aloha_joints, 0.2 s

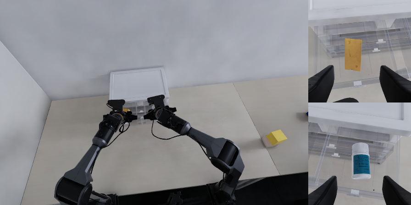R joints 41 103 -96 -29 59 48, 377 -14 258, 63 7 -77, 14 -99 2, 56. L joints -29 84 -71 15 46 -24, 374 167 263, 63 -8 -78, -13 -99 0, 56. Camera -109 37 1043, 57 -4 -82, -10 -99 -2
[-0.500, 1.461, -1.244, 0.264, 0.795, -0.422, 0.57, 0.717, 1.803, -1.675, -0.512, 1.025, 0.845, 0.57]

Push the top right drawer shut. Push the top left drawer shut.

[-0.577, 1.349, -1.070, 0.381, 0.743, -0.590, 0.57, 0.811, 1.717, -1.502, -0.623, 0.983, 1.027, 0.57]
